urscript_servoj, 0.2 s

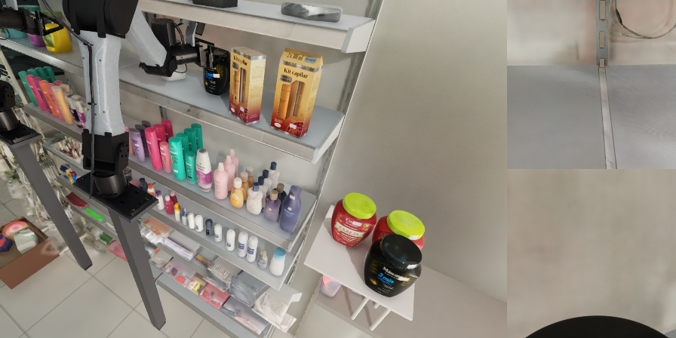R joints 21 108 59 55 46 -4, 507 -185 399, 90 -42 7, -42 -91 -2, 98. L joints 37 33 32 -13 37 8, 256 320 427, 98 0 -18, 0 -100 0, 98. Camera -242 -742 600, 71 36 -60, 50 -86 8
servoj([0.3702, 1.8857, 1.0278, 0.9645, 0.8040, -0.0617]) # right
rq_move(1) # right
servoj([0.6498, 0.5683, 0.5619, -0.2212, 0.6418, 0.1361]) # left
rq_move(1) # left

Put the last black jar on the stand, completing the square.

servoj([0.3510, 1.9197, 1.0309, 0.9690, 0.7776, -0.0688]) # right
rq_move(0) # right
rq_move(0) # left
